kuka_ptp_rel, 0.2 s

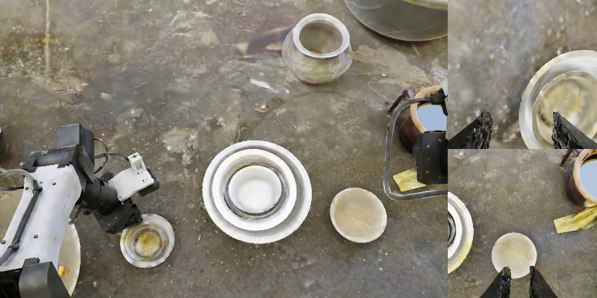R joints -14 77 100 -84 -7 -12, 274 -274 307, 49 0 -87, -1 -100 -1, 17. L joints 8 95 63 -62 19 64, 271 210 64, -2 -33 -94, -83 -52 20, 45. Camera 57 34 825, 42 -2 -91, -5 -100 0

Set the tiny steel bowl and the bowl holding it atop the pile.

R: GRIP(15.9)
L: PTP_REL {A1 -0.14, A2 1.48, A3 -0.16, A4 0.20, A5 -0.26, A6 -0.01}
L: GRIP(46.6)
